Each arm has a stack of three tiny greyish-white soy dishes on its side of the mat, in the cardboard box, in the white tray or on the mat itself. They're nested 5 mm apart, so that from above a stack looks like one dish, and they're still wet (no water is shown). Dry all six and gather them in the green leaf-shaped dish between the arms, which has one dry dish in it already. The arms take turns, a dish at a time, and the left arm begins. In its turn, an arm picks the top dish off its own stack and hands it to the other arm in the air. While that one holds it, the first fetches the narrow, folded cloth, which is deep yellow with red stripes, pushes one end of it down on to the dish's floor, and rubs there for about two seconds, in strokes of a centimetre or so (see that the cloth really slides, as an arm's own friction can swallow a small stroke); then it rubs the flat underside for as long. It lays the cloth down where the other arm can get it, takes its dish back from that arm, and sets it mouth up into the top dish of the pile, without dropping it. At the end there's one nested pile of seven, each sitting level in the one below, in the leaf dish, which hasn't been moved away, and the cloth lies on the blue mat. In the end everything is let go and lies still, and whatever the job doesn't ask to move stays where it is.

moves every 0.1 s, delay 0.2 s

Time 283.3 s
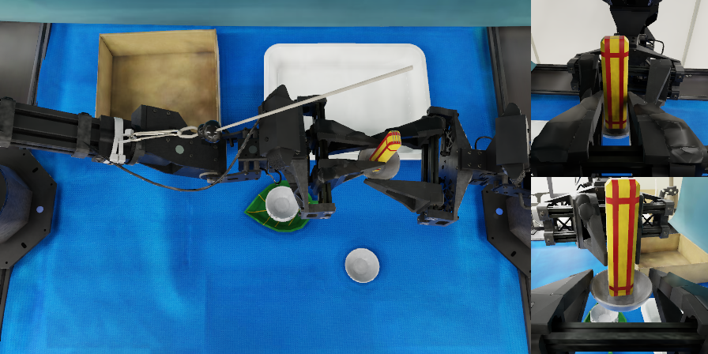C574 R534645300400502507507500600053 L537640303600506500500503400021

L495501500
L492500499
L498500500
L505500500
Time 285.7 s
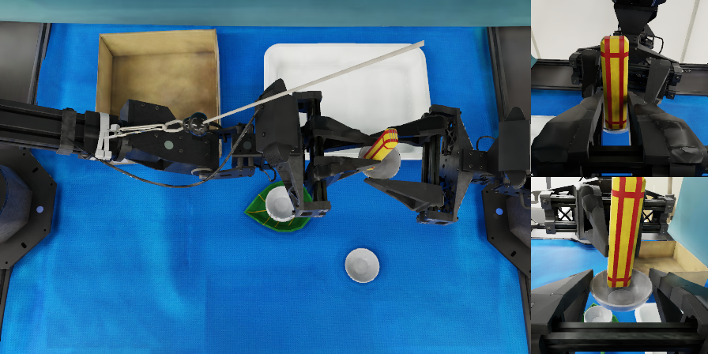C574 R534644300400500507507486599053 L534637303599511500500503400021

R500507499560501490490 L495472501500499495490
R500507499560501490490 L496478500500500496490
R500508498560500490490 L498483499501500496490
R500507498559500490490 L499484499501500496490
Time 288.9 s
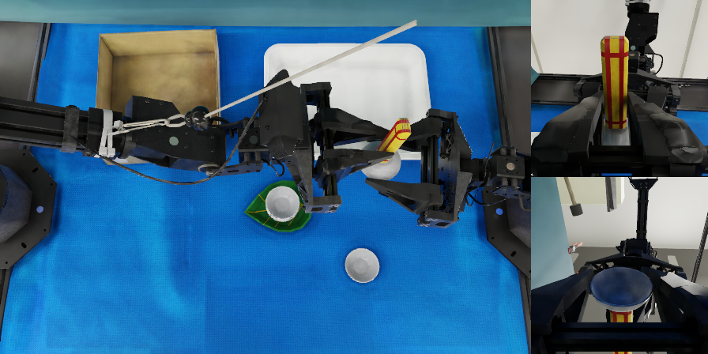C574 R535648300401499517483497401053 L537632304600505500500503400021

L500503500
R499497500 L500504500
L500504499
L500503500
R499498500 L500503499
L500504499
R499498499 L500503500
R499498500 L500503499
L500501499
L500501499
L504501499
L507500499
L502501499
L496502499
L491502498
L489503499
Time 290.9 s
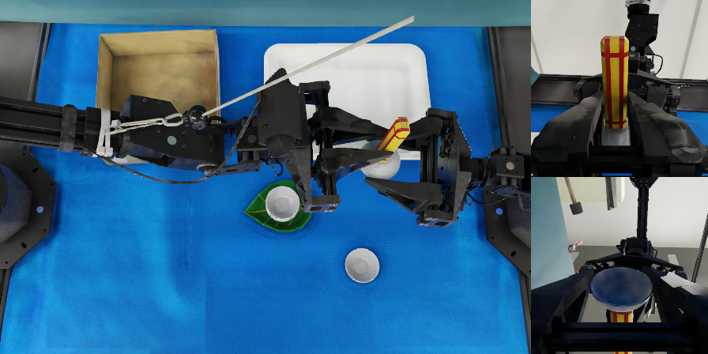C574 R534647300401499517483497401053 L536631304600504500500503400021

L503503499
L496502499
L492503499
L489503499
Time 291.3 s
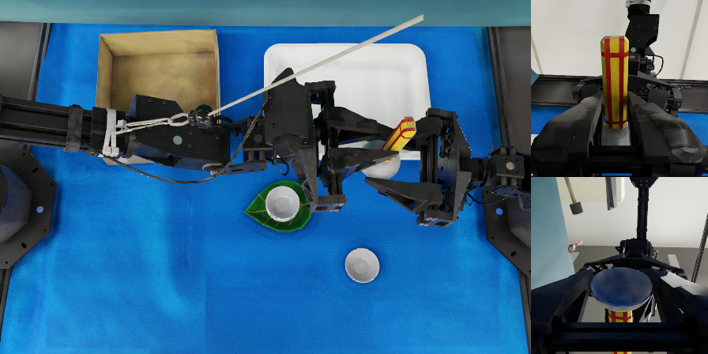C574 R534647300401499517483497401053 L538631304600505500500503400021

L494502499
L501503500
L505503500
L508503500
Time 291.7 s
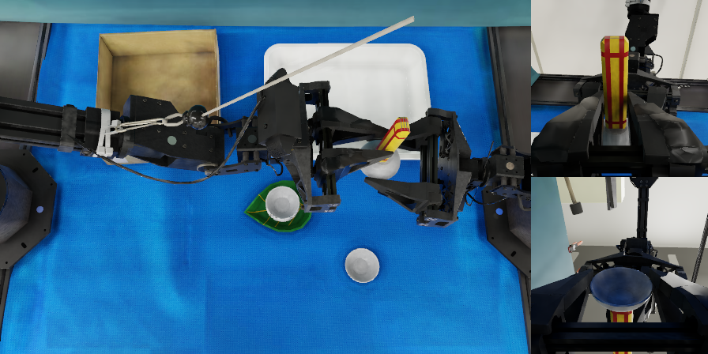C574 R534647300401499517483497401053 L536631304600504500500503400021

L503502500
L496503499
L492503499
L489502499
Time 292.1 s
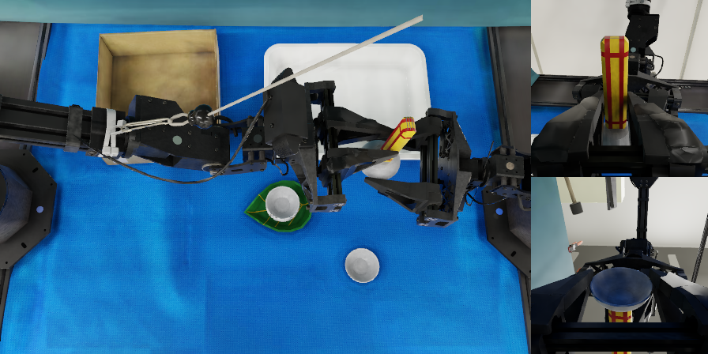C574 R534647300401499517483497401053 L538631304600505500500503400021

L485495498500500507490
L482488495499501512490
L474489485498502516490
L468490476496504517490
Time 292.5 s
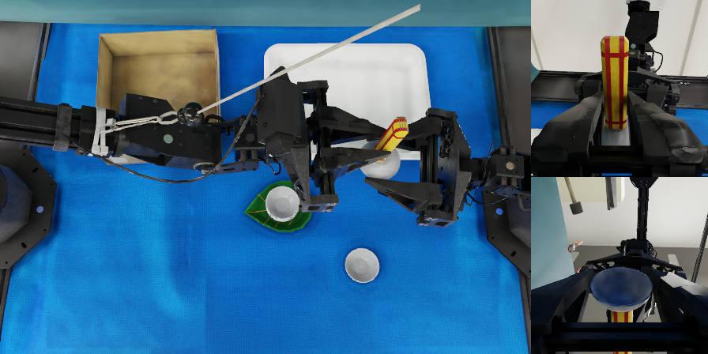C574 R534647300401499517483497401053 L535631304600509500500503400021

L473491476497504512490
R500502500485500501490 L474496478497504511490
R500503499469500503490 L472508479497503514490
R500502500471500503490 L476507483497503511490
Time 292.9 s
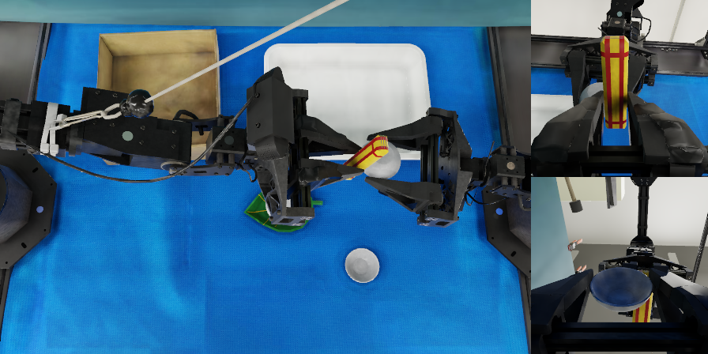C574 R534646300401498517483494402053 L526632298595530496497498400021

R500502499466499503490 L476509482498503512490
R500502499457499504490 L475513481497503513490
R501502499462500504490 L478511483498502511490
R501501500461500504490 L477513482498502512490
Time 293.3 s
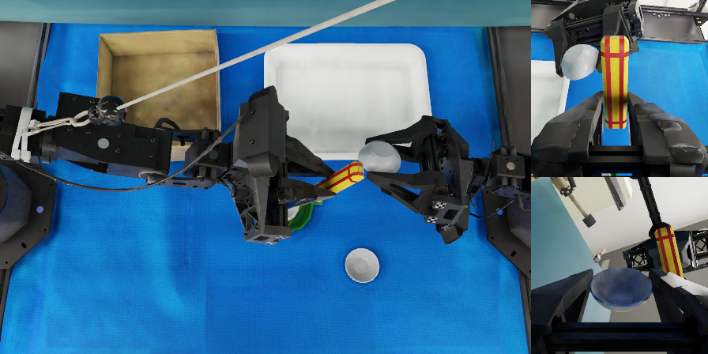C574 R534646299401500517485453413053 L518638292588546492494494400021

R500501500454500505490 L474515481498503514490
R500502500461500504490 L478512483499503512490
R500502500460500504490 L477513483498502512490
R500502501454500505490 L475516482499502514490
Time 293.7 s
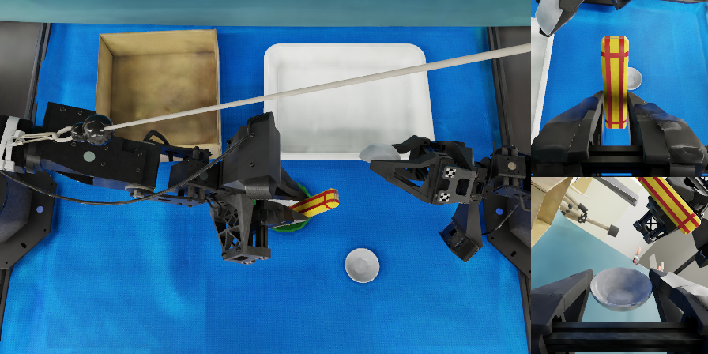C574 R534646299401503515490415449053 L511645286578561489494490401021

R500502500460500504490 L478513484499502512490
R500501500460500505490 L478513482499502512490
R500501501454501505490 L475517482499502514490
R500501501460500504490 L478515483499502512490
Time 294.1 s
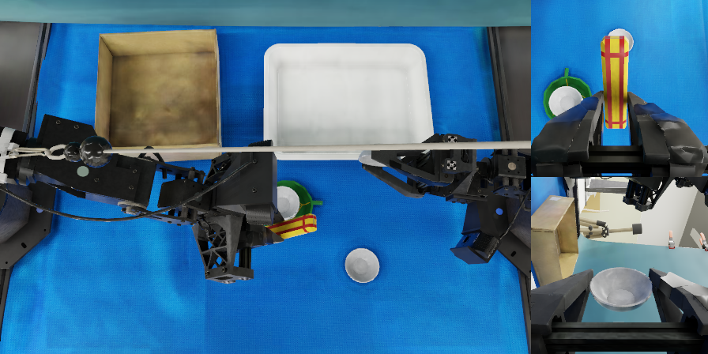C574 R534645298401504513495400492053 L504652281568572486494487401021

R500501501458500504490 L479519483500502513490
R499501501452500506490 L479525483501501516490
R500501502461501505490 L483522485501501513490
R500501503461501504490 L491524488502501513490
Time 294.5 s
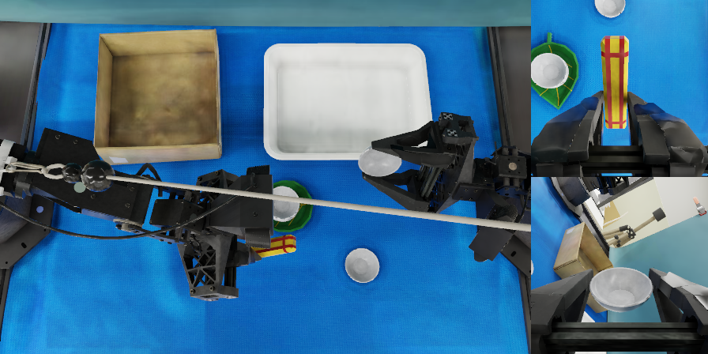C574 R534645298401504509501414551053 L496659275553584485495485401021

R500502502454501504490 L498529491503501514490
R500502502461501504490 L500525493502501512490
R499500502462501504490 L501527492503501512490
R499500502457501505490 L502530492503501513490
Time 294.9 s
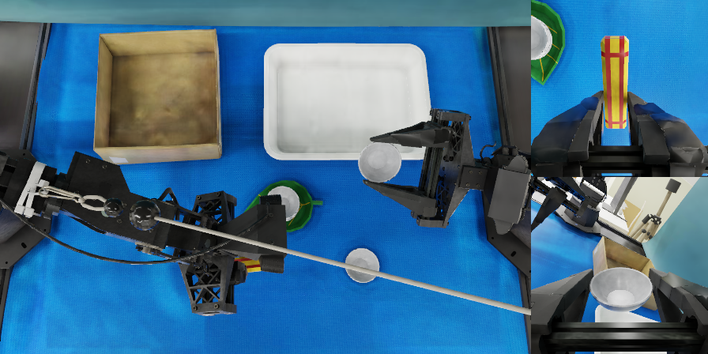C574 R534645299400503507505453588053 L492670272535593487497487401021

R500501502463500504490 L502526492503501511490
R500501502481500502490 L502524492502501510490
R499501502494501501490 L503521493502500510490
R500502502 L502520493502500509490
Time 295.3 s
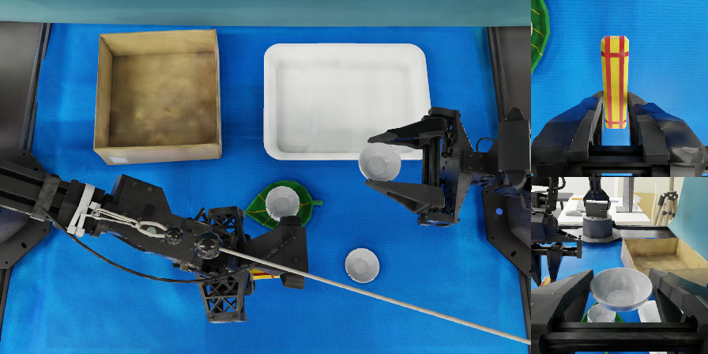C574 R535645300400501506506497600053 L491681270520598490499490400021

R500502501 L503515494502500507490
R500502500 L502507495501501504490
L503504495501501503490
R500502500 L503503495501501502490
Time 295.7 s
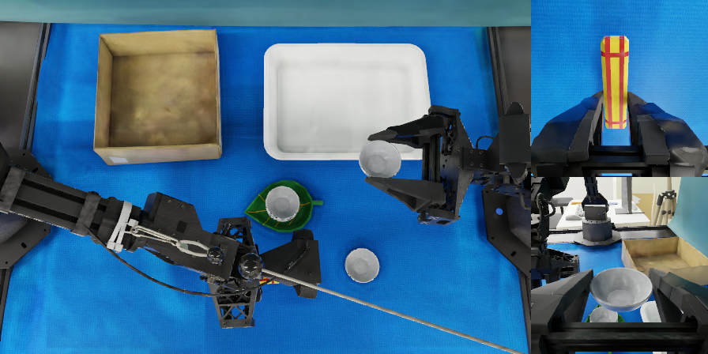C574 R535644300400500508508500600053 L491689269507599493500493400021

R500502500 L503504496501501502490
L503503495501500502490
L504503496500500502490
L503502495500500502490
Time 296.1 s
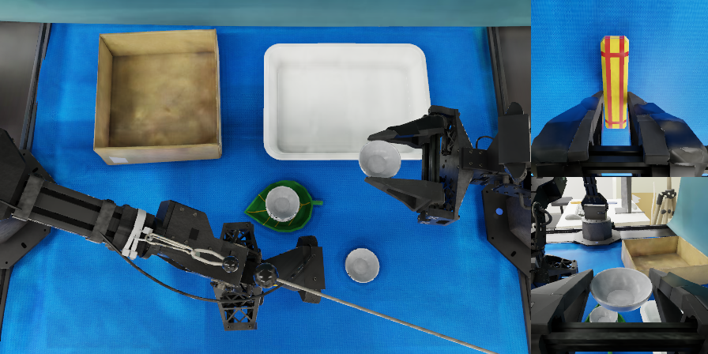C574 R535644300400500508508501600053 L491693268502600495500495400021

L502503496501500502490
L504499496
L504497497
L503496497
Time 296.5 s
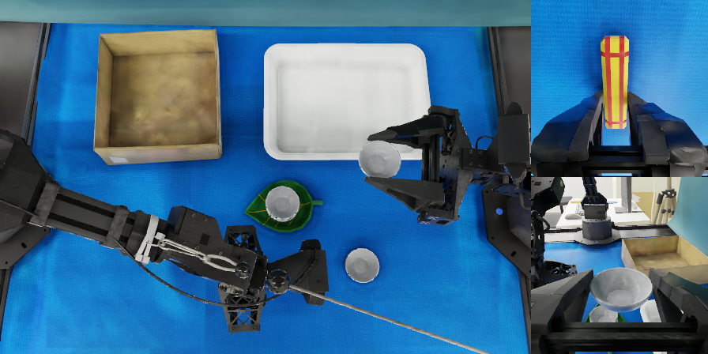C574 R535645300400500508508501600053 L491695268498600496501496400021

L503496497
L503496497
L503496497
L502497497
L502497498
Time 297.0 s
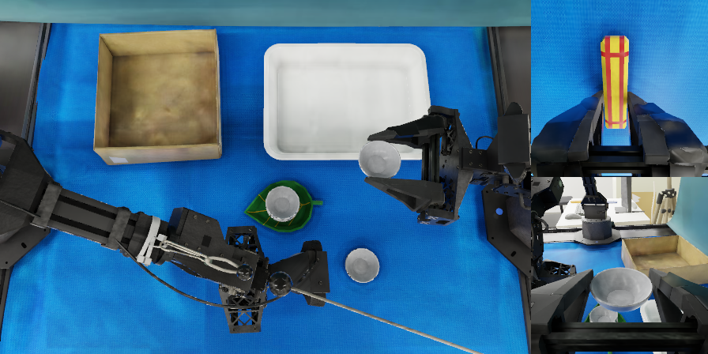C574 R535645300400500508508501600053 L491695268498600496501496400021

L502497499
L502497500
L501497500
L501498500
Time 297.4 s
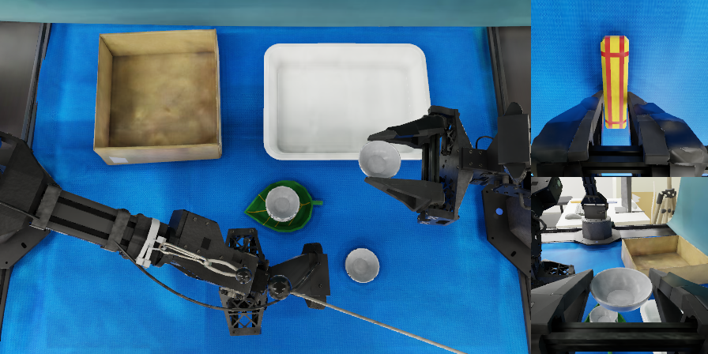C574 R535645300400500508508501600053 L492695267499600496500496400021

L500498501
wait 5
L500499501499500500526
L501498500499500500526
L500499499500500500521
hold
hold
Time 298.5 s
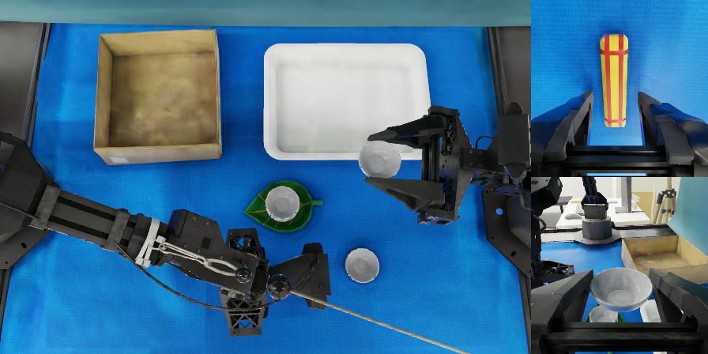C574 R535645300400500508508501600053 L492695267499600496500496400044

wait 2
L500495501
L501490500
L501479501500505499500
L502472502500509499500
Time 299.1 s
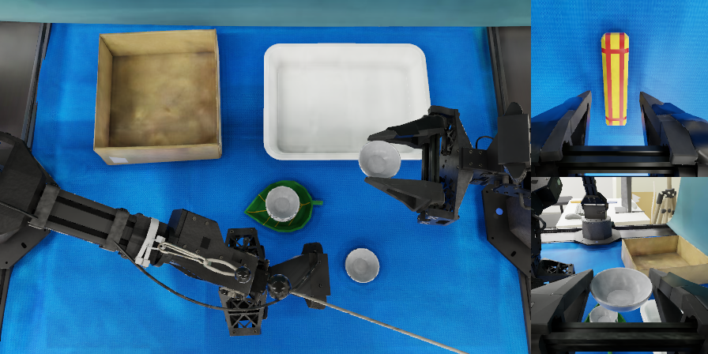C574 R535645300400500508508501600053 L492694267498600496500496400046

L503466504500514500525
L503466506500518500525
L503465508500520500514
L504465508500521500500
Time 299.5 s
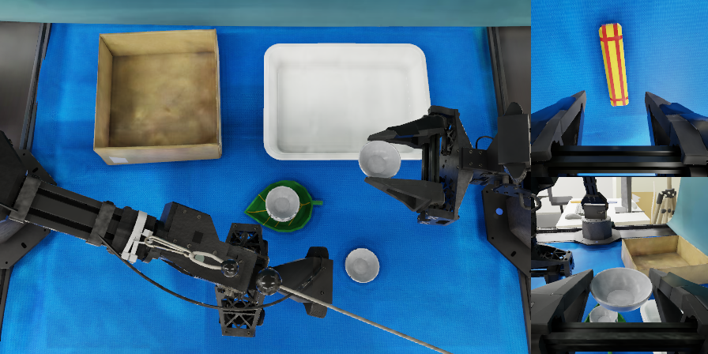C574 R535645300400500508508501600053 L492684267498600496486496401062

L504465508500521500500
L503466508500521500500
L503465508500521500500
L503465508500521500500
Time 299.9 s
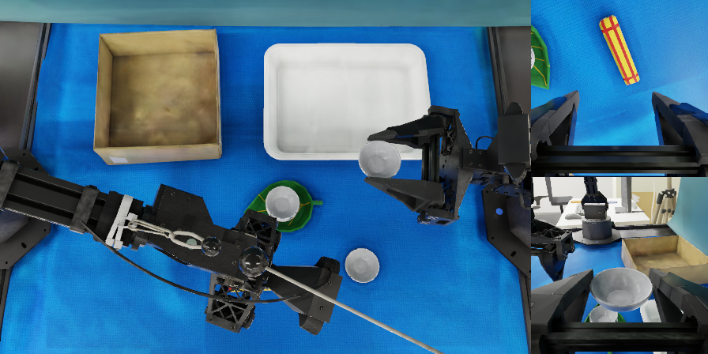C574 R535645300400500508508501600053 L494672270497600497460496409070

L504465507500521500500
L504464508500521500500
L504465509500521500500
L504467510500521501500
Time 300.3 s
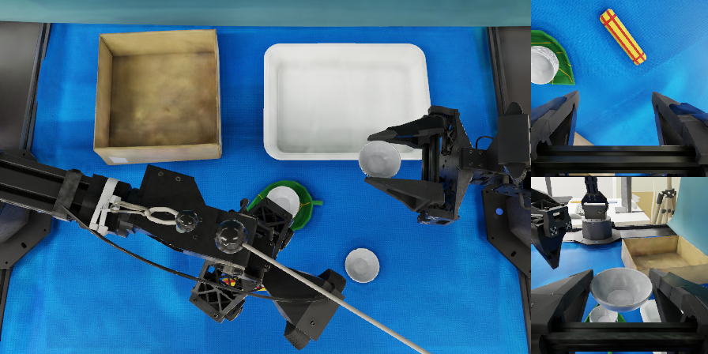C574 R535645300400500508508501600053 L496660271497600499436497424070

L506471515500521500500
L508476520500521500500
R496500499500499499490 L510480526500521500500
R491499497 L511484530500521501500
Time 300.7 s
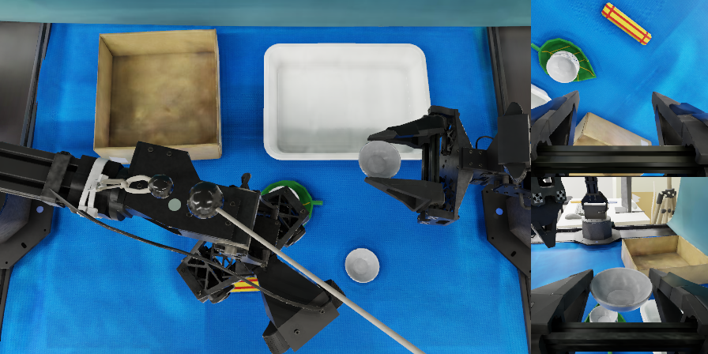C574 R535645300400500508508501600053 L498649274496600500417497445070

R477499495500498500490 L511488530500520501500
R466499493500497501490 L511493528500519502500
R469497493500496501490 L510499521500513502500
R468497492500497501490 L509500518500512502500
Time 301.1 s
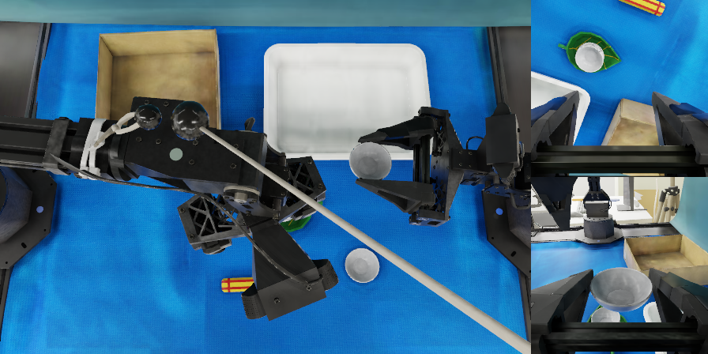C574 R530645300400502506506501600053 L501640283498600502405499470070

R464496492500497501490 L508501517499513502500
R459496490500496501490 L508500518499514502500
R472495493500497502490 L506503513500508503500
R474496494 L505508509500507503500
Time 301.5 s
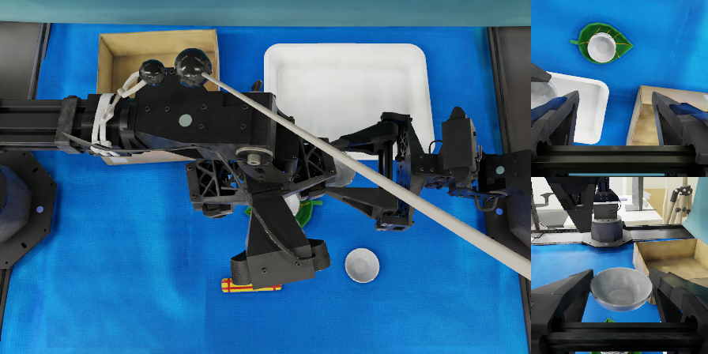C574 R520646297400502503503501600053 L504638288498600502401499485070

R474496494501498501490 L505511505499508502500
R473495493 L505511506499508502500
R477495494 L504511506499506502500
R483495494501498501490 L504511505500504502500
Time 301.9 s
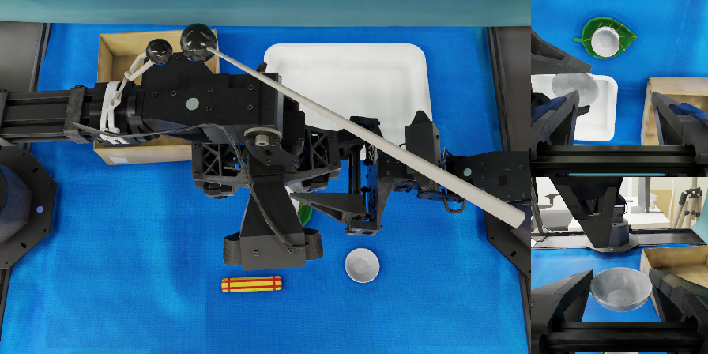C574 R508646295400502500500501600053 L505637292498600503400498498070

R486495495 L503514503499503502500
R488495497 L502517501499502502500
R490495497 L501519501499502503500
R491494496 L500519501499502503500
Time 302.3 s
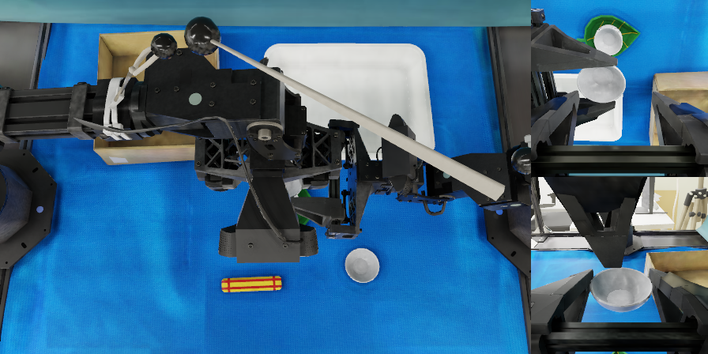C574 R503646294400502499499501600053 L506637293499600503400499503070

R492494496 L500518501499501503500
R495495497 L500518501
R497494499 L500518501
R499494499 L500515501
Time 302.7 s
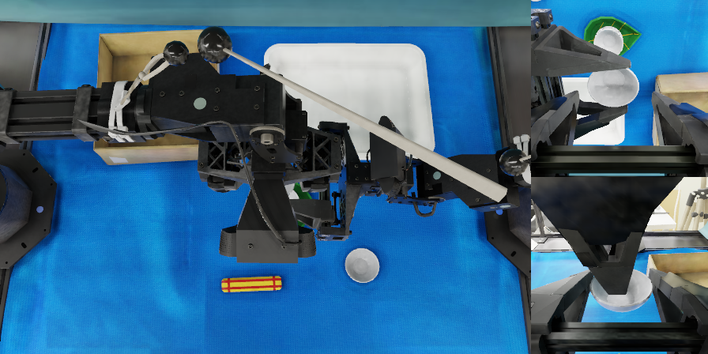C574 R500646293400502498498501600053 L506640293499600503400499505070

R499493499 L500512501
R500494498 L499511501
R500493498 L499511501
R500494499 L499510500
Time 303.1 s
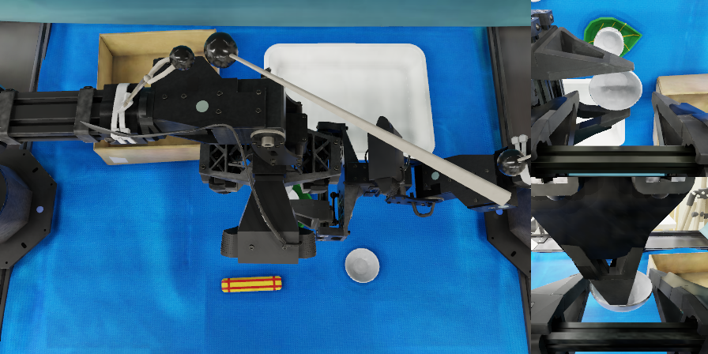C574 R499646293400502498498501600053 L507642293499600503400499505070

R500495499 L500508501
R500495499 L500506501
R500496500 L500504500
R500498500 L500502499
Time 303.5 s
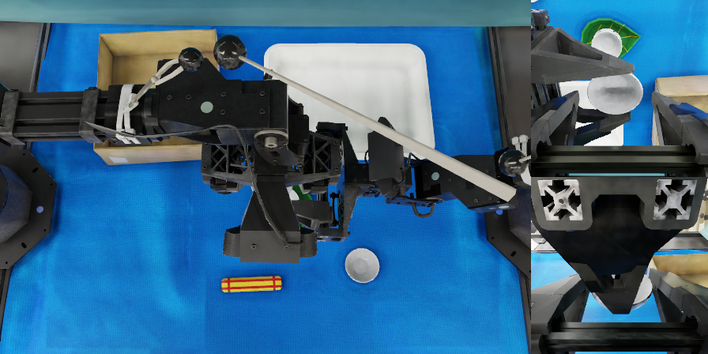C574 R499645293400502498498500600053 L506644293497600503400497505070

hold
hold
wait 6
L500500500500500500460
L500500500500500499460
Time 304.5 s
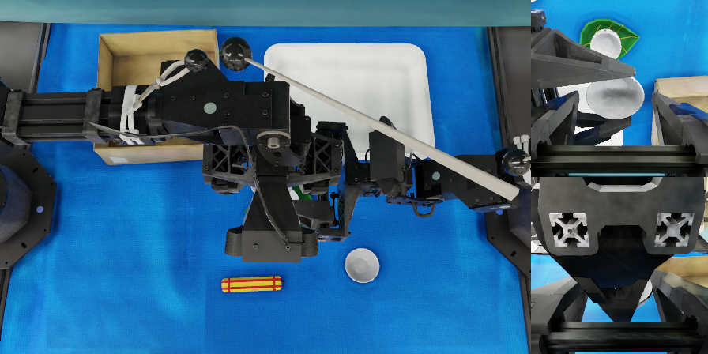C574 R499645293400501498498500600053 L506645293497600502400496505070

L500500500500500500460
L500500500500500500460
L499500500500500500460
L500499500500500500460
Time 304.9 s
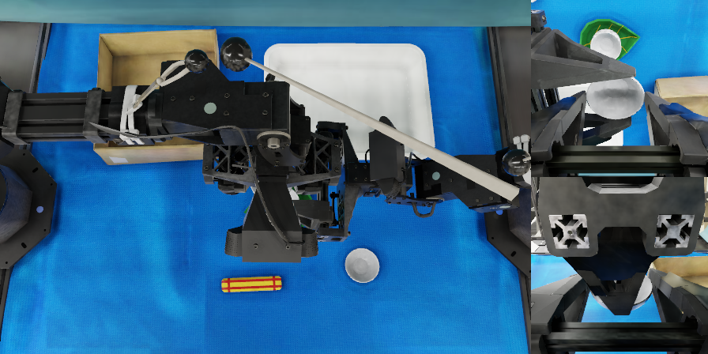C574 R499645293400501498498500600053 L506645293497600502400497505056

R500500499500499500518
R501501500500499500518
R500500500500499500516
hold
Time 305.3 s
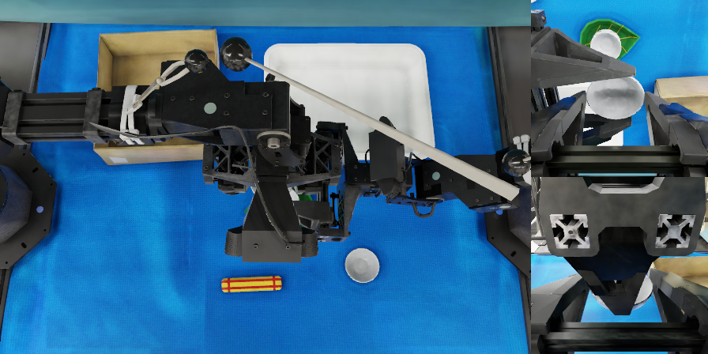C574 R499645292400501498498500600061 L506645293497600502400496505056

R500501502
R500501502
R500501502
R508500501
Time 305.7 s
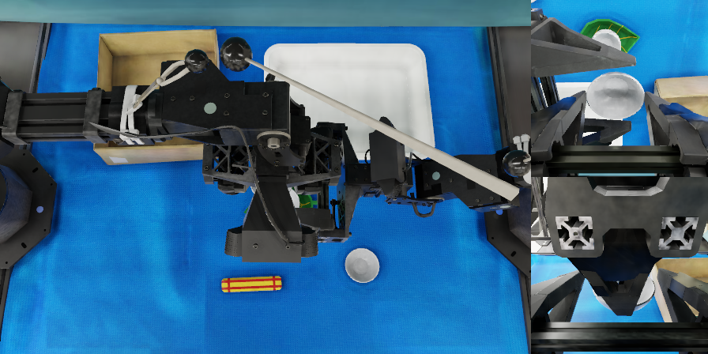C574 R499644292400501497497500600070 L506645293497600502400496505056

R515500500
R529503500
R538505500 L500501501
R537505499
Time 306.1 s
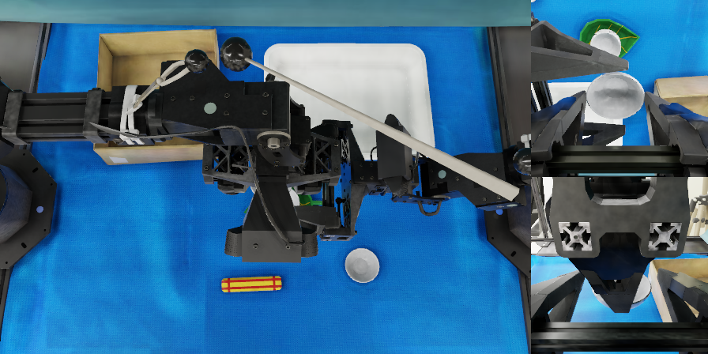C574 R502643293400500497497500600070 L506645293496600502400496505056

R538505499 L501506504501498499490
R541506500 L501512506500496500490
R543507499 L501515508500495500490
R543507500500501499500 L500521511500492501490
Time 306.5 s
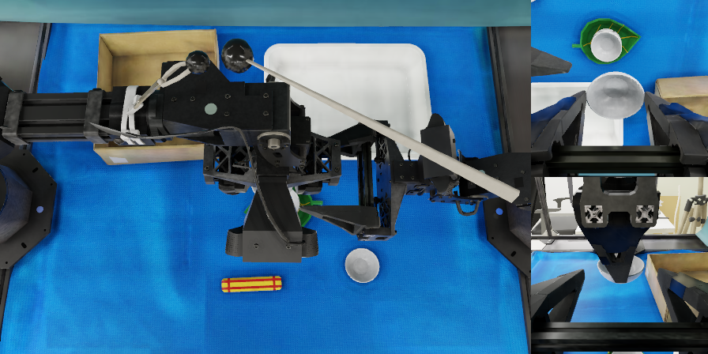C574 R514642292400499497497500600070 L507646293497600503400497505056

R544509500 L501527514500489501490
R544508499 L500529514500488501490
R544509499500500496500 L500526512500487501490
R544510499500501496500 L499521508500486500490
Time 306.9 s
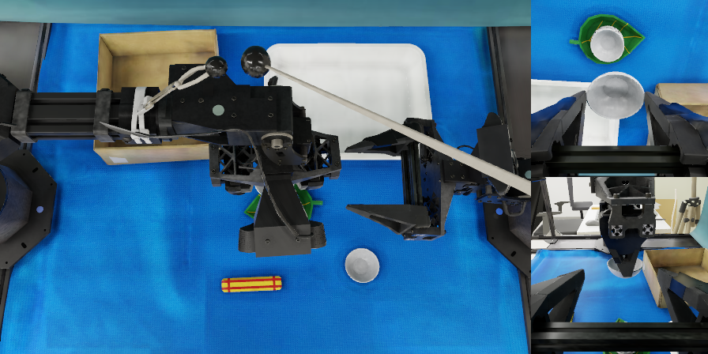C574 R529641293400497498498501600070 L508652296497600502400497496056

R537512499500501496500 L499517507500487501490
R529513499500500496500 L499516505500486501490
R523513497501499495500 L498516504500484501490
R514513498501499495500 L498517504500482500490
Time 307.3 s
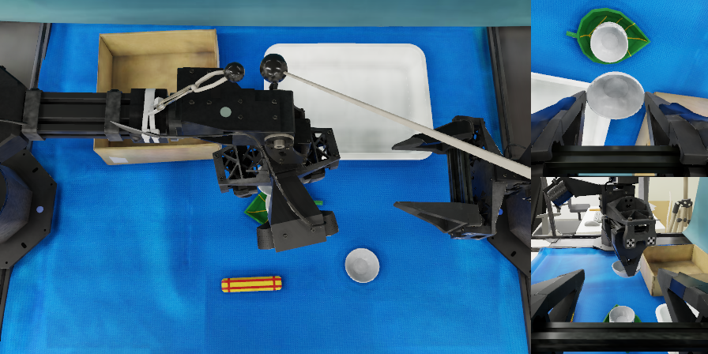C574 R543639293400496499499501600070 L508658299497600502402497480056

R506514498500499495500 L498516503500482500490
R502513499500500496500 L498516504500482500490
R501512500500500496500 L498517504500482501490
R500513499500500496500 L499516504500482500490
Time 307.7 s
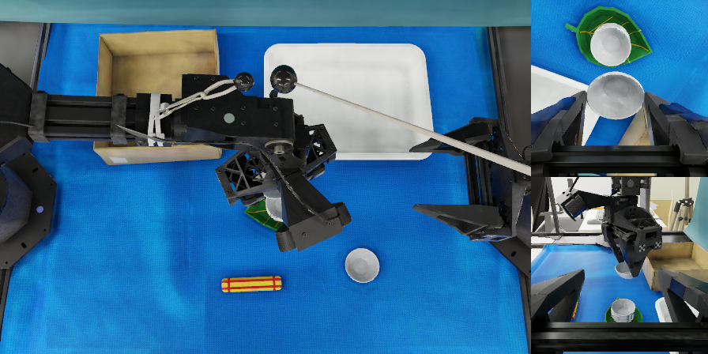C574 R547640292400497498498500600070 L508663300497600501408497460056

R500514498500499495500 L498516504500484501490
R499510499500499496500 L498512504500488500490
R500507499 L498510504500489501490
R500504501 L498510504500489501490
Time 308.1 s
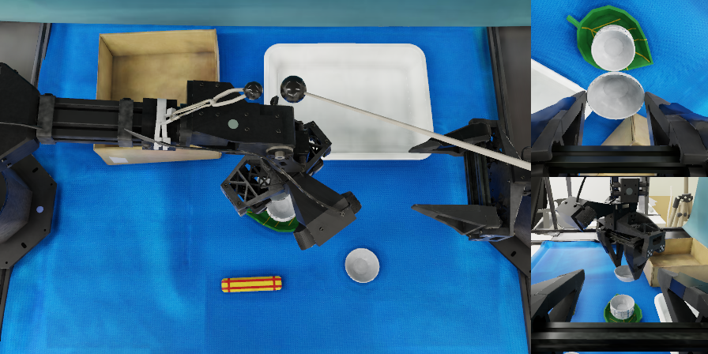C574 R548641292400499498498501600070 L507668301496600500418497443056

L498511504500489501490
L498509503500490500490
L498508503500492500490
L498505503500495500490
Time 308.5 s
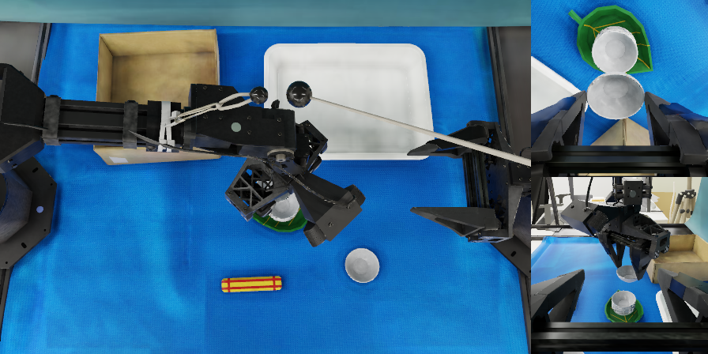C574 R547643292400501498498500600070 L507671301496600500425497434056

L498504503500497501490
L498503503
L498502503
L498501503
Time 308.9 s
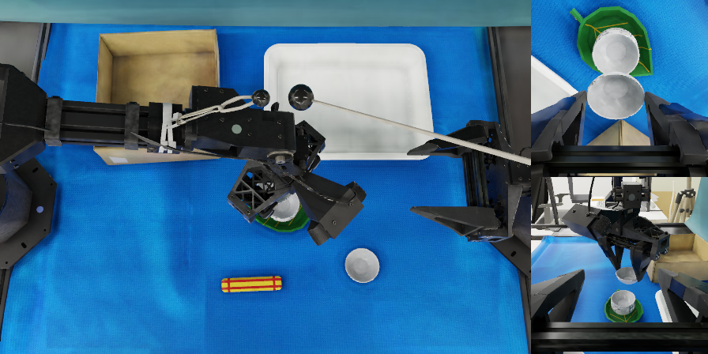C574 R547643292400501498498500600070 L507672302496600499428497430056

L499501503
L499501503
L499501502
L499501501
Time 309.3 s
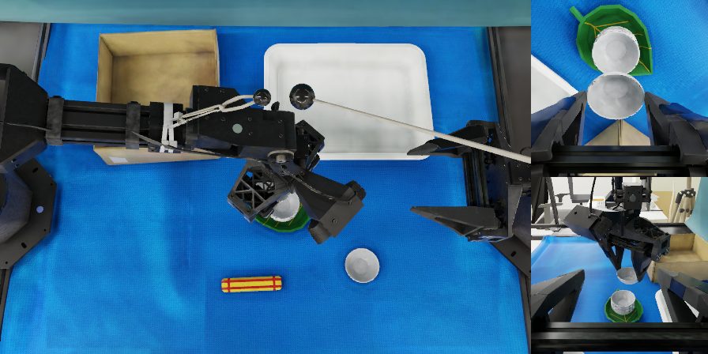C574 R547643292400501498498500600070 L507672302496600499429496430056

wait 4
L502502498
L505506495
L508513491500501500490
L510515490
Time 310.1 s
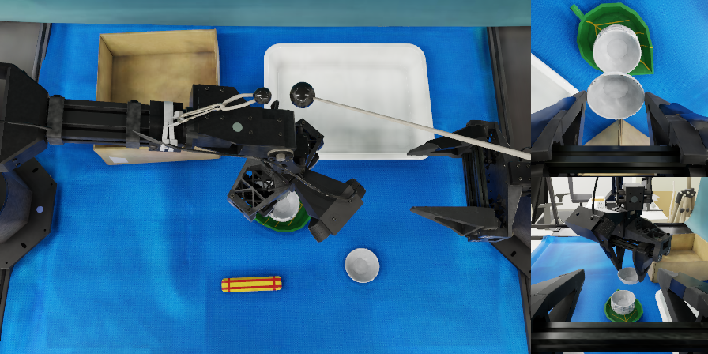C574 R547643292400501498498500600070 L506673302495600499430496429056

L511512488500502498490
L510509490500503498490
L508508493500503498490
L506507495
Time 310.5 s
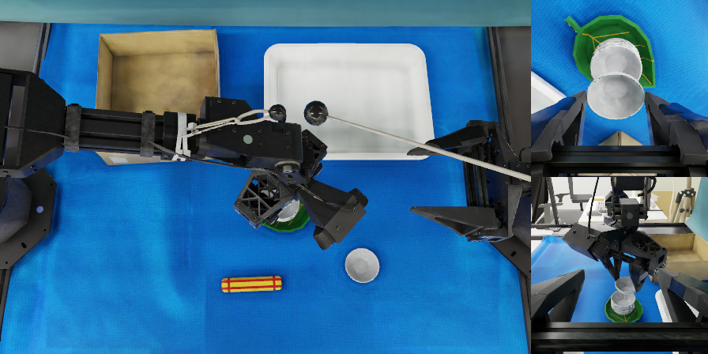C574 R547643292400501498498500600070 L508679301494600499429496429056

L505506496
L504506495
L502507495
L501508495
